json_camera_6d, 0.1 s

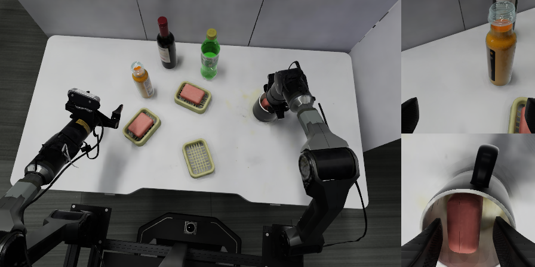R 239 -106 908, 5 13 99, 16 98 -14, 46. L -290 -94 806, 18 -60 78, 92 37 8, 98. Camera 921, 1 -30 -95
{"right": {"position": [0.239, -0.106, 0.908], "rotation": [0.986, -0.163, -0.031, 0.158, 0.978, -0.140], "gripper": 0.046}, "left": {"position": [-0.290, -0.094, 0.806], "rotation": [0.337, -0.709, -0.620, 0.924, 0.374, 0.075], "gripper": 0.098}}

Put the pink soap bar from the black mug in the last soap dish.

{"right": {"position": [0.238, -0.108, 0.916], "rotation": [0.989, -0.146, -0.029, 0.140, 0.978, -0.153], "gripper": 0.045}, "left": {"position": [-0.290, -0.094, 0.807], "rotation": [0.337, -0.709, -0.620, 0.924, 0.374, 0.075], "gripper": 0.099}}
